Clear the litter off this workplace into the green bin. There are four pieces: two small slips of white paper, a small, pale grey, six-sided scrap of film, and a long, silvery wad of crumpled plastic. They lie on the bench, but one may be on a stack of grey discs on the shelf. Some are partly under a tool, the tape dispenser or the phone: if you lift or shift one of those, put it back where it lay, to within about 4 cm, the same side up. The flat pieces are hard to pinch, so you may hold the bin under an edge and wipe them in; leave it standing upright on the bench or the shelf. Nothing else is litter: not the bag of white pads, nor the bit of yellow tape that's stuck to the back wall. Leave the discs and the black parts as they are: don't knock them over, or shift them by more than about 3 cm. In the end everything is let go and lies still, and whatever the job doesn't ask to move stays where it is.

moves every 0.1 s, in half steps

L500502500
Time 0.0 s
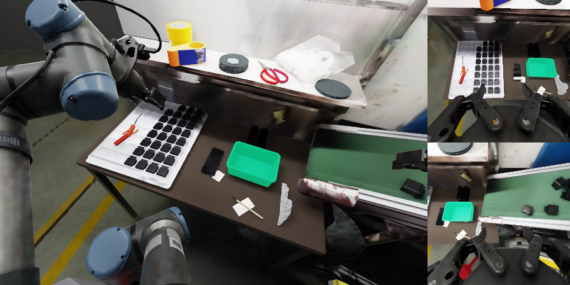C548 R626590317517588544595498468087 L453591371517588545595498469087

L505504503499498498500
L510508505497496497500
L516514510494494494500
L521522512491492492500
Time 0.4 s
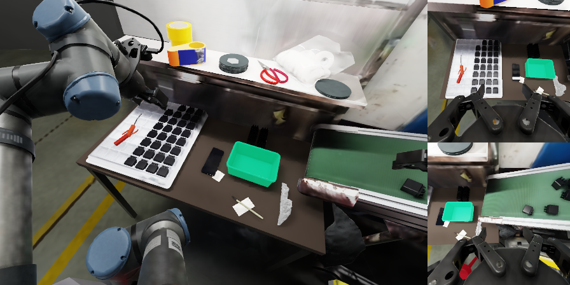C548 R626590317517588544595498468087 L455593372518588543596494472087

L526526517491490490500
L535532516488488489500
L540536519486486488500
L546542519486484488500
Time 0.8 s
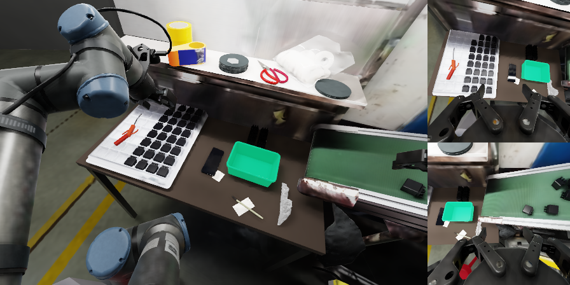C548 R626590317517588544595498468087 L461598375521590538597486480087

L552546519484482488500
L560552516482480489500
L568556514480480490500
L573562512480478490500
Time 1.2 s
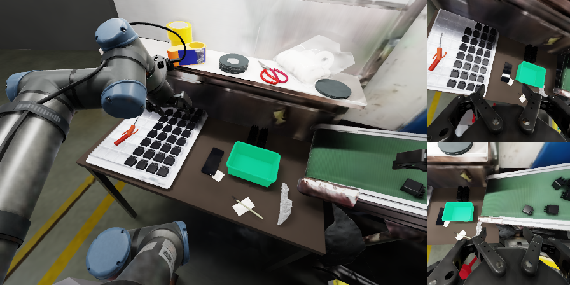C548 R626590317517588544595498468087 L472607378523592530597478494087

L580564508480476490500
L585568504478474490500
L592572498477474493500
L594576493477474495500
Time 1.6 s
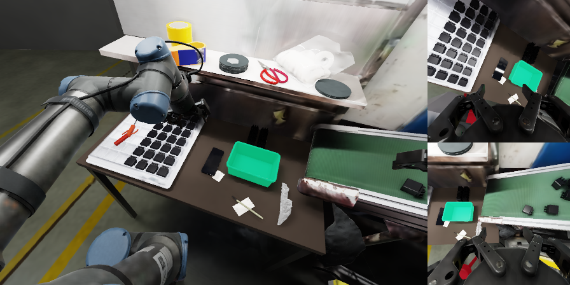C548 R626590317517588544595498468087 L488620379524595521595473513087

L598578485479474499500
L600582476479472499500
L603584469479472500500
L601586461480470502500
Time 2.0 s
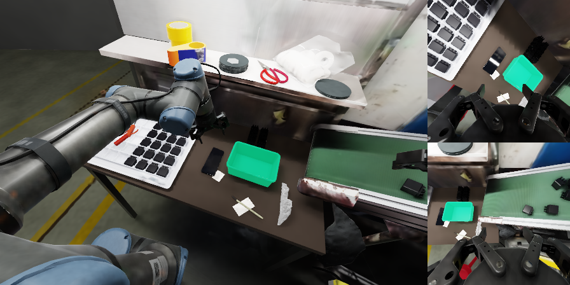C548 R626590317517588544595498468087 L506634374522597513591475533087

L601584455480472504500
L596586446483472506500
L594586440485472507500
L588586434486472509500
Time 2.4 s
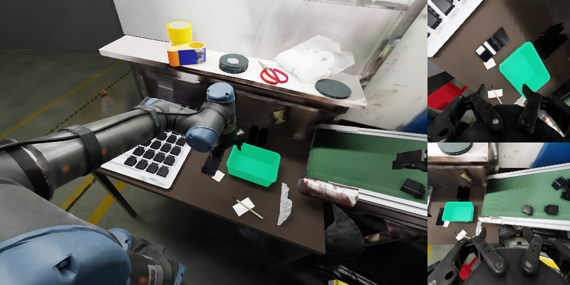C548 R626590317517588544595498468087 L523649364517598506584483551087

L585584431486472509500
L577582427488474508500
L572578424492474509500
L563574423493476511500
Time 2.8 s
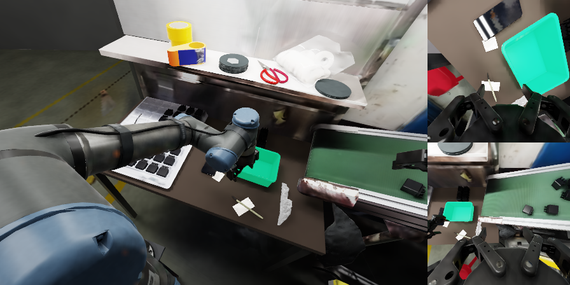C548 R626590317517588544595498468087 L537664351511599501575491565087

L556572421495478510500
L549566425495480510500
L542562428498480507500
L535556434498482507500
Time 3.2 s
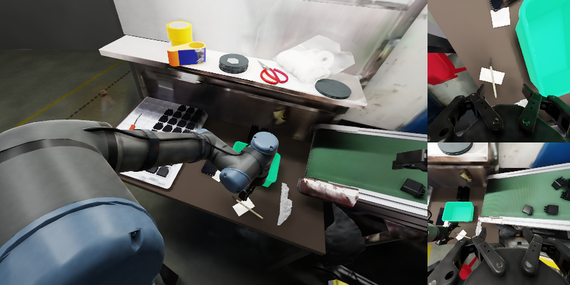C548 R626590317517588544595498468087 L546675338505600500567497575087

L528550438500484506500
L525544446498486507500
L519538454500488506500
L515530463499490504500
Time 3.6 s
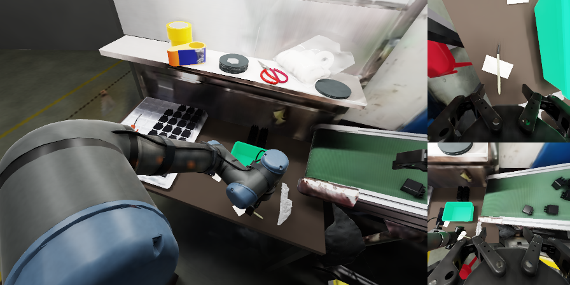C548 R626590317517588544595498468087 L550683329501600500560500580087

L510522472501494504500
L505514484
L501508491
hold
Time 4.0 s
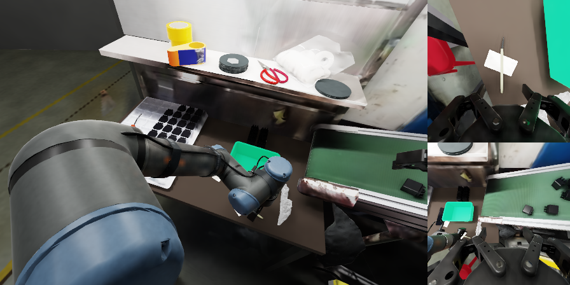C548 R626590317517588544595498468087 L551685326500600500558500581087

hold
hold
hold
L500512500500500500460
L500520500500500500460
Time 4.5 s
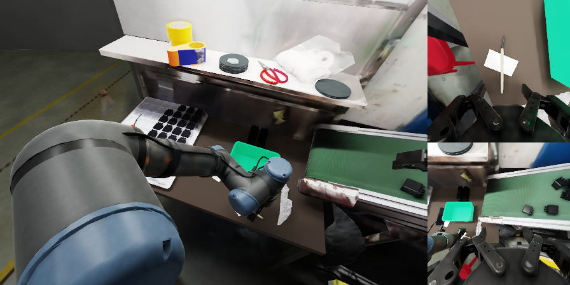C548 R626590317517588544595498468087 L552686325500600500558500581077

L500520500500500500460
L499518498500500500464
L499518498500500500479
L499518498500500500488
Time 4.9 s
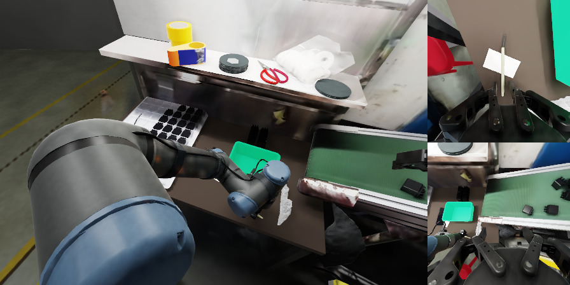C548 R626590317517588544595498468087 L551689325500600500558500581032

L500516500
L500516500
L500514500
L500512500
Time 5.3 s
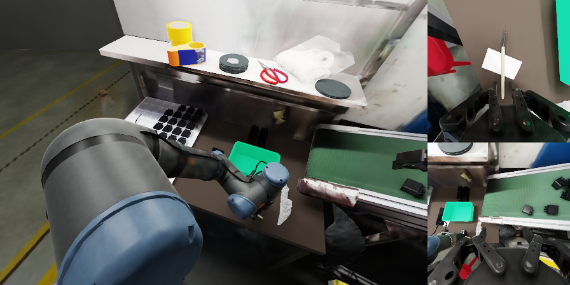C548 R626590317517588544595498468087 L551692325500600500558500581032

L500506500
L500506500
hold
hold
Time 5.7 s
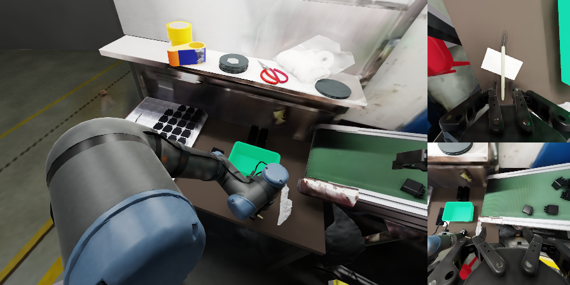C548 R626590317517588544595498468087 L551693325500600500558500581032

L498500501500500500468
L498500501500500500468
L500500500500500500471
L501498502500500500487
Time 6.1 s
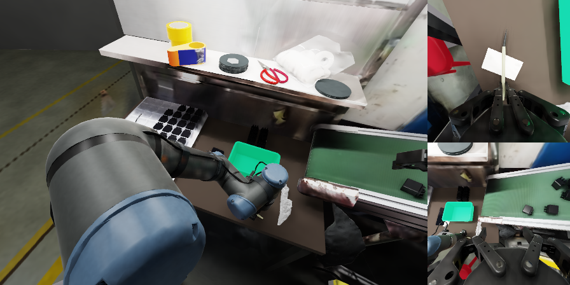C548 R626590317517588544595498468087 L551693325500600500558500581007

L500498500500500500493
L500498500500500500493
L500498500500500500493
L501498502
L500500500
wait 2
L500496500
L500490500
L500480500
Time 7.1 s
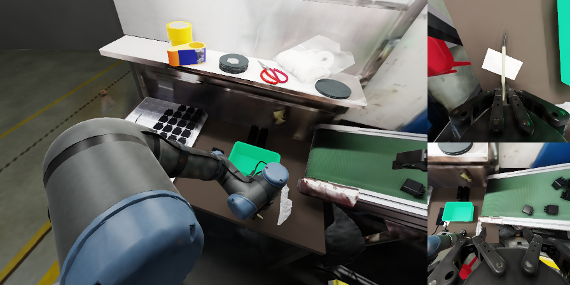C548 R626590317517588544595498468087 L551692325500600500558500581007

L502472499
L502472499
L500474500
L500486500
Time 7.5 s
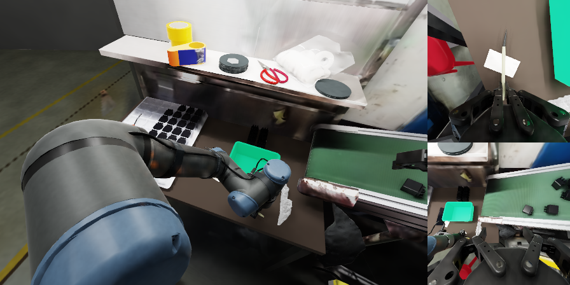C548 R626590317517588544595498468087 L551687325500600500558500581007

L501492502
hold
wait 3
L489496510
L457480531
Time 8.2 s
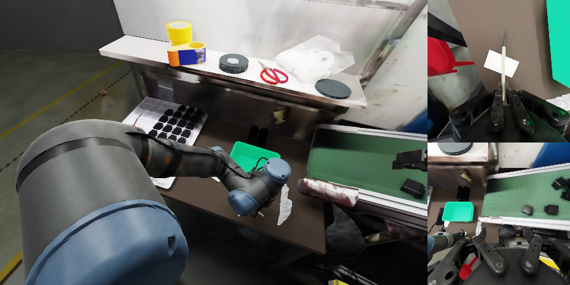C548 R626590317517588544595498468087 L550686326500600500559500581007

L410462559
L361446578
L325440582
L303442568
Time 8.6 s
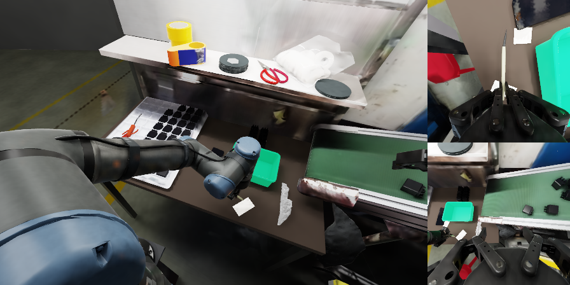C548 R626590317517588544595498468087 L525677340500600500559500581007

L298450544
L305462521
L326476502
L357488487
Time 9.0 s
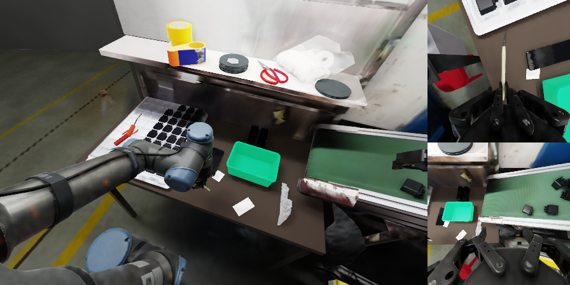C548 R626590317517588544595498468087 L492670343500600500558500581007

L393496482
L436500483
L472502492
L494502496
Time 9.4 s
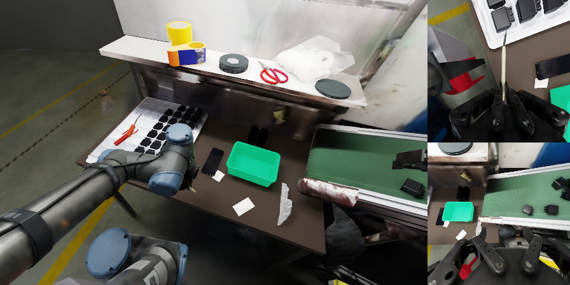C548 R626590317517588544595498468087 L480670341500600500558500581007

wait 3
R497504505
R487516519499502504500
R471534539497506509500
R451554558494510514500
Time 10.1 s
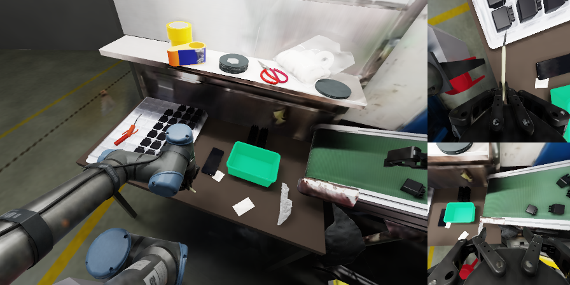C548 R623594321515589543594501466087 L480670341500600500558500581007

R434572570493512517500
R418588579492514520500
R403604582488518521500
R387618581486520521500
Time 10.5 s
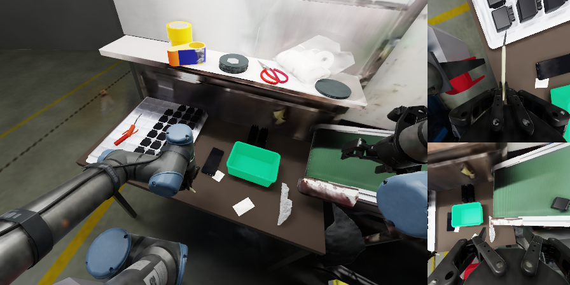C548 R608610335507593537589510456087 L480670341500600500558500581007

R374630570484524522500
R364640559481524521500
R357648544481528519500
R356652528480528515500
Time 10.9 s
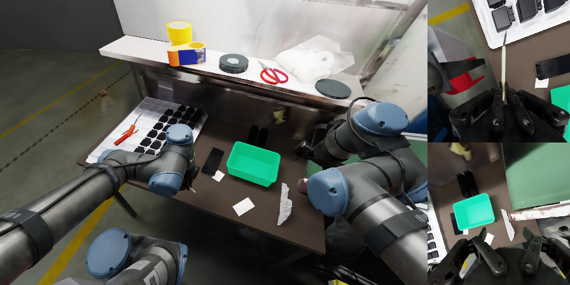C548 R583635345500597526580515441087 L480670341500600500558500581007

R358652510479528513500
R363648494478528509500
R373642478479528507500
R384634466480528504500
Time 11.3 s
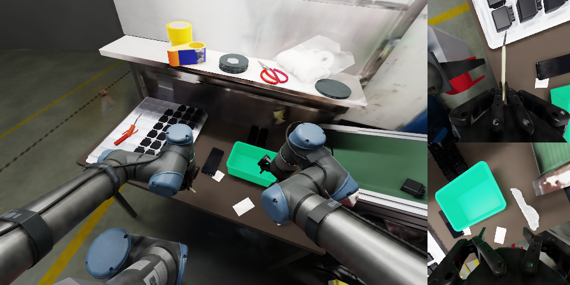C548 R559661344498599513567511427087 L480670341500600500558500581007

R400622459482524502500
R414608456483522499500
R431592455485520499500
R447574460489516497500
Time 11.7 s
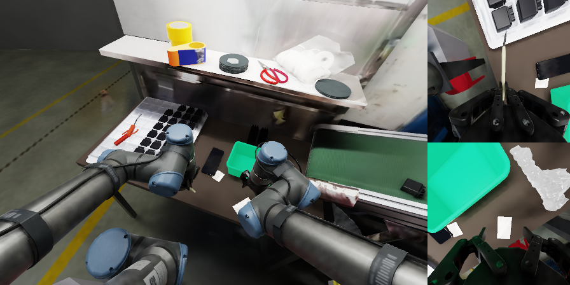C548 R544680336499600503556503417087 L480670341500600500558500581007

R462556466491512499500
R479534480495506497500
R491516490
R497504497
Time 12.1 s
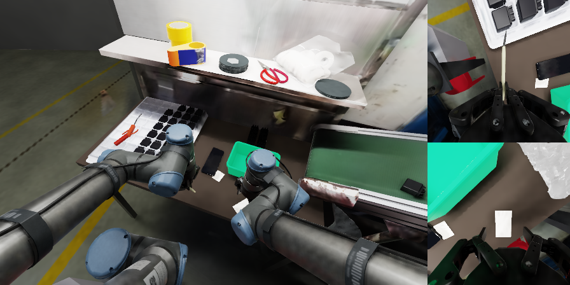C548 R540686333500600500553500415087 L480670341500600500558500581007

hold
hold
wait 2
R500508500500500500487
R500514500500500500487
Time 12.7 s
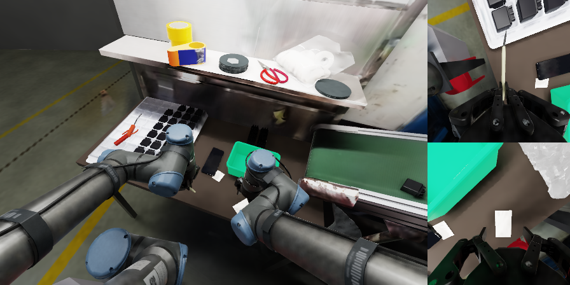C548 R540686333500600500553500415080 L480670341500600500558500581007

R500520500500500500488
R500518500
R500522500
R500524500
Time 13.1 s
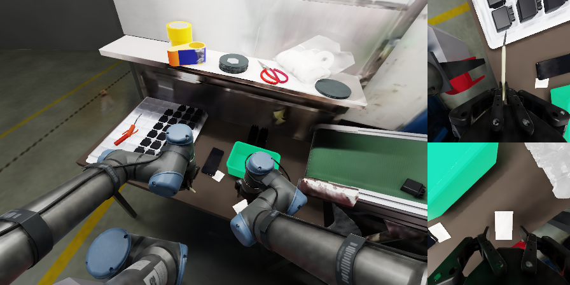C548 R540690333500600500553500415074 L480670341500600500558500581007

R500518500
R500514500
R500512500
R500514500
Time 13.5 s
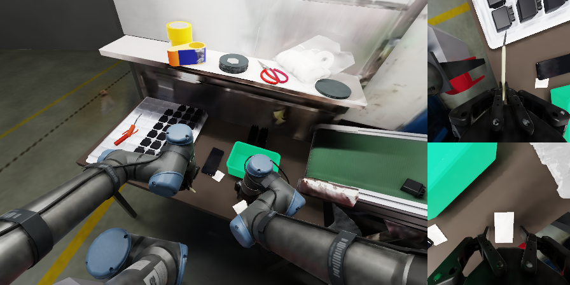C548 R540692333500600500553500415074 L480670341500600500558500581007

R500512500
R500508500
R500506500
hold
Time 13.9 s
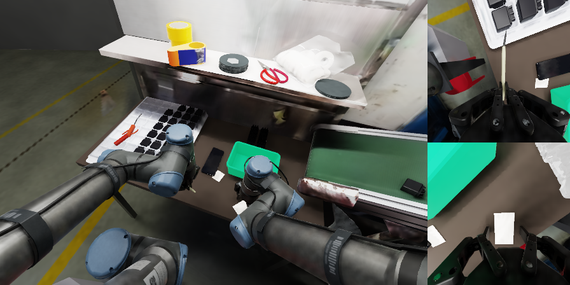C548 R540694333500600500553500415074 L480670341500600500558500581007

hold
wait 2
R500500500500500500460
R500500500500500500460
R500500500500500500460
